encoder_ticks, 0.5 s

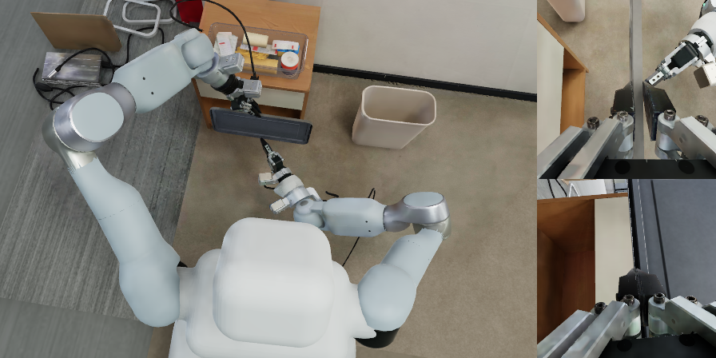R joints -7 58 -86 95 -9 -38 46, 507 68 356, 82 58 0, 0 0 100, 2. L joints -63 -63 119 -78 -82 3 59, 528 79 504, -7 -53 -85, -100 5 5, 9. Camera -5 9 1549, 30 2 -95, 10 -100 1
1974,2708,1073,3134,1948,1615,2576,2,1332,1336,3402,1157,1119,2086,2718,9

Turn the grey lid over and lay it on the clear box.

1967,2690,1065,3159,1942,1597,2584,22,1335,1335,3402,1156,1118,2087,2715,0
